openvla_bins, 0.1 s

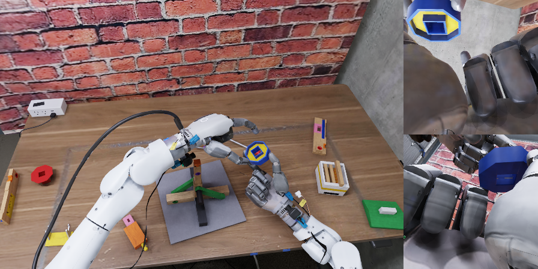R 152 62 751, -39 -72 -57, 80 5 -60, 59, tips -65 -132 232, -63 -204 233, -26 -147 132, -5 -150 127, 11 -158 120. L 121 34 743, 69 49 53, 32 -87 38, 75, tips -84 126 218, -84 214 217, -34 149 119, -14 153 120, 4 157 115. Camera 873, 0 -65 -76

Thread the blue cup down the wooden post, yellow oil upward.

128 128 128 128 128 128 44 128 128 128 128 128 128 128 128 128 128 128 128 128 128 128 132 131 130 127 128 128 211 128 128 128 128 128 128 128 128 128 128 128 128 128 128 128
